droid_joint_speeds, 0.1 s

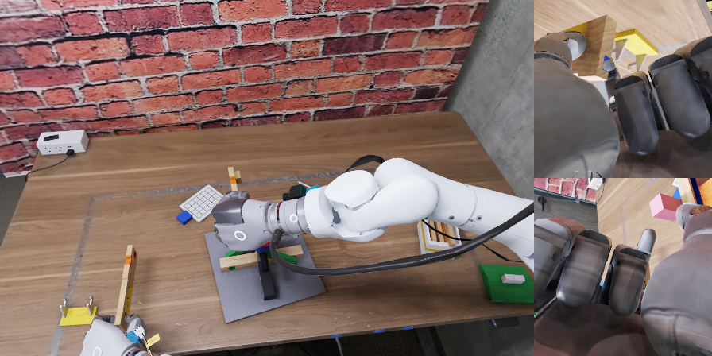R joints 0 -50 -56 -135 -79 44 22, 462 64 272, 86 9 -51, 7 -100 -5, 27, tips -57 -147 230, -54 -181 230, -26 -147 133, -5 -150 127, 11 -158 120. L joints 84 14 19 -139 11 79 59, 370 331 70, 49 3 -87, 0 100 3, 10, tips -67 158 213, -67 176 214, -34 149 119, -14 153 120, 4 157 115. Camera 41 66 873, 64 -10 -76, -15 -99 0

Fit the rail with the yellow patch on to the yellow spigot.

[0.00, 0.00, 0.00, 0.00, 0.00, 0.00, 0.00, 0.69, 0.000, 0.000, 0.000, 0.000, 0.000, 0.000, 0.000, 0.000, 0.000, 0.000, 0.000, 0.000, 0.000, 0.000, 0.000, 0.02, -0.16, 0.14, 0.11, 0.04, -0.08, 0.12, 1.00, 0.000, 0.000, 0.000, 0.000, 0.000, 0.000, 0.000, 0.000, 0.000, 0.000, 0.000, 0.000, 0.000, 0.000, 0.000]
